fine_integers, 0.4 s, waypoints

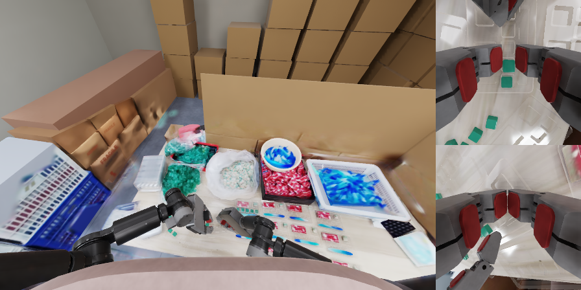R 344 -27 18, 28 34 -90, -57 -70 -44, 11. L 323 36 26, 2 -29 -96, -100 -5 0, 22. Base. Camera 79 -1 943, 69 -1 -73, -1 -100 1
34439,-2691,1771,-25494,9052,-2068,1089,32259,3571,2639,21184,-20079,3204,2177,0,0,0

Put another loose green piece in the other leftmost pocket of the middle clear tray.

34189,-2865,1596,-25510,9046,-2020,1066,32514,3382,2606,21178,-20074,3219,2135,0,2,1
